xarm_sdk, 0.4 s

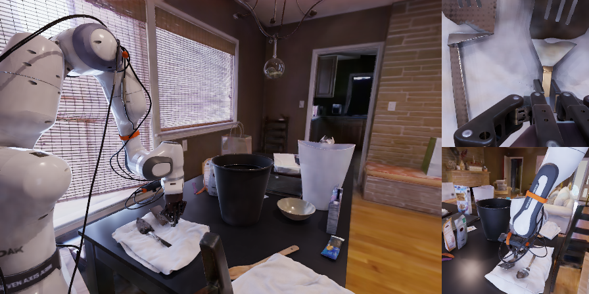R 441 96 29, -1 0 -100, 97 25 -1, 12. Camera 9 -600 524, 69 69 -20, 71 -71 1
arm.set_servo_cartesian([441.3, 96.5, 29.0, -179.6, -0.1, 104.5])
arm.set_gripper_position(119)

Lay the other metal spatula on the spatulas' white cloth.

arm.set_servo_cartesian([442.8, 96.3, 26.9, -179.6, 0.0, 104.4])
arm.set_gripper_position(3)
